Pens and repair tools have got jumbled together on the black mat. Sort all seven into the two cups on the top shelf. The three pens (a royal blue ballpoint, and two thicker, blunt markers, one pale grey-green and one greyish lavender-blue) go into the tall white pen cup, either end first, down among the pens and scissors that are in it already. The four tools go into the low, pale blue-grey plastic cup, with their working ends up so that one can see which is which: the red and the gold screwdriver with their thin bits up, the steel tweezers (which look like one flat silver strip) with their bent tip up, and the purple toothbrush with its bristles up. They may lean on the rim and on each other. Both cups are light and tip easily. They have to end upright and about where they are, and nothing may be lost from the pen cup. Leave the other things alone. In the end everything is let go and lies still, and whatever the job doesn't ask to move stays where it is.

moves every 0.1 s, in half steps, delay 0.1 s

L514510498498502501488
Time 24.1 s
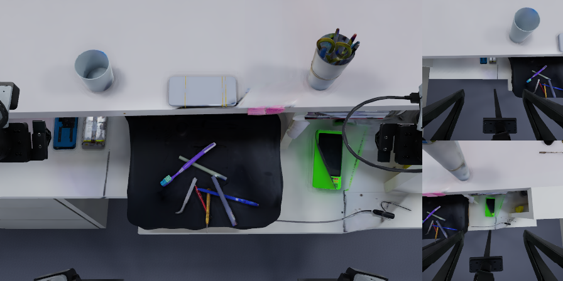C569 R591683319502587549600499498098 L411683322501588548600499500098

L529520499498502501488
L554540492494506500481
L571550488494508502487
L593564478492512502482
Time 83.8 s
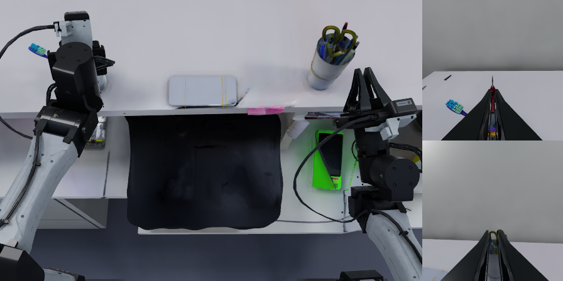C569 R568663347484458589598504520016 L430678376470524592595519525008

L500596485483506505500
L507594488479508506500
L514594490477508506500
L514592492475508507518
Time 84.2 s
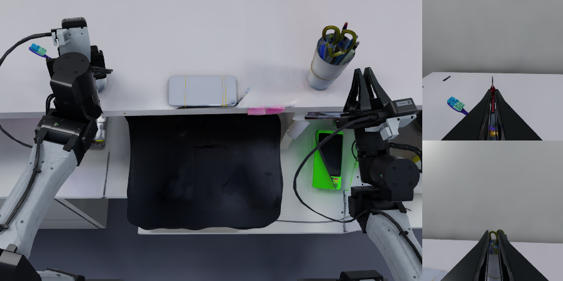C569 R568663347484458589598504520016 L430678375472519594595516525008

L513592493475508507518
L515578494479508506510
L515540494490508503500
L522504488494506502500
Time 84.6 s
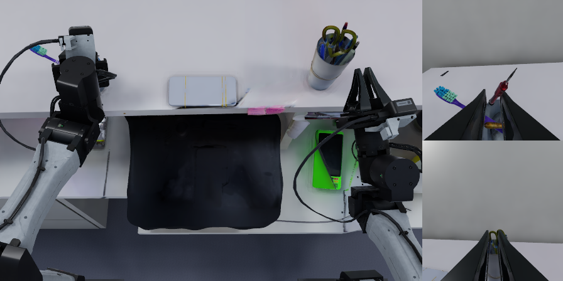C569 R568663347484458589598504520016 L430686374471527592595520524025

L532480481496506499500
L530454472
L531420467509504496500
L523428438510500497500
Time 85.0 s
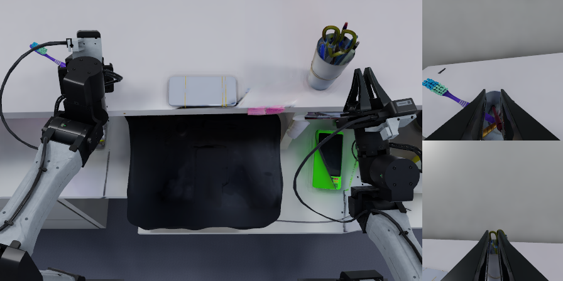C569 R568663347484458589598504520016 L433689372473534590595524519025

L518446411508498498500
L517450382508498498500
L512460365506496498500
L510464371506496498500
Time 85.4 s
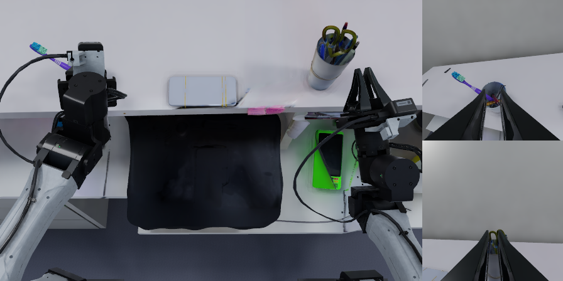C569 R568663347484458589598504520016 L438680358475533591596523518025

L505468385508496498500
L500480413506494498500
L498492436504494499500
L495500464502494499500
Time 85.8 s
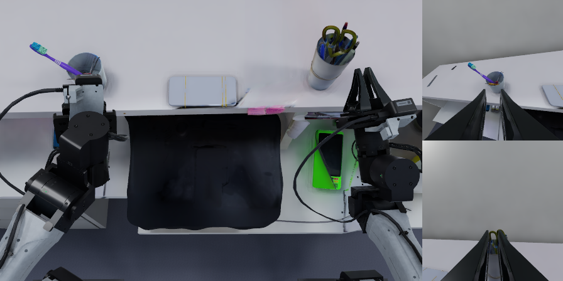C569 R568663347484458589598504520016 L440674341476531592596522518025

L493506481
L495506489
L497508490
L497508490
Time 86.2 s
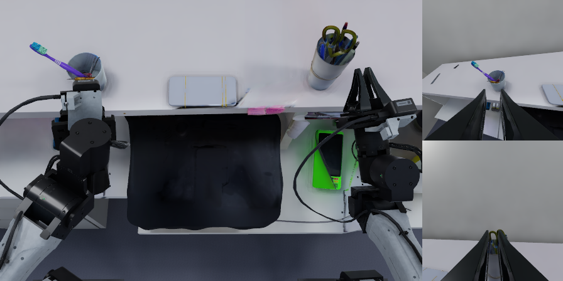C569 R568663347484458589598504520016 L440674339474530592596522520025

L499506490
L500504492
L498502494
hold
